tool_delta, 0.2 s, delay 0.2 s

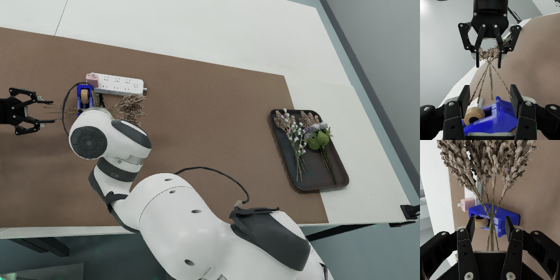R -165 724 501, -14 69 71, 14 73 -67, 51. L -304 726 471, 98 0 20, 14 70 -70, 56. Camera 851, 23 82 52, 96 -27 0

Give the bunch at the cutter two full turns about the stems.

R501502499500500500458 L499498500500500499483
